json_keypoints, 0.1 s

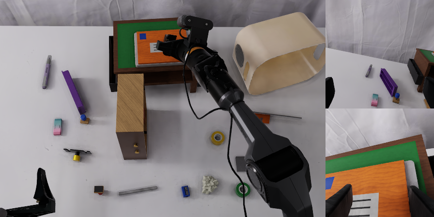R 593 -26 183, 79 29 -55, 9 -93 -36, 63. L 192 318 230, 99 13 -2, 13 -98 17, 100. Camera -9 8 972, 45 1 -89, 2 -100 0
{"right": {"points": [499.1, -60.9, 248.0, 589.5, 12.9, 197.7, 597.2, -64.4, 167.3]}, "left": {"points": [73.2, 302.8, 231.9, 200.0, 259.8, 240.0, 184.5, 376.7, 219.2]}}

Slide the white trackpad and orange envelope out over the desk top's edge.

{"right": {"points": [497.0, -43.1, 241.9, 586.5, 29.8, 189.2, 594.0, -47.3, 160.1]}}
